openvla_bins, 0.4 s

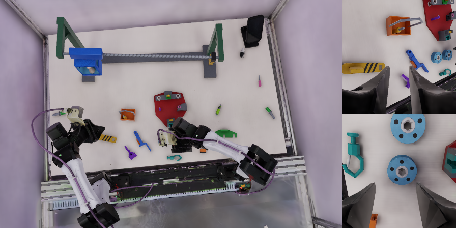R 43 129 1345, -48 26 84, -12 -97 23, 62. L -299 58 1216, 41 -54 73, 87 1 -49, 27. Camera 1391, 1 -19 -98

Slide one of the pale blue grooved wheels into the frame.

124 130 138 129 128 129 180 128 128 128 128 128 128 81
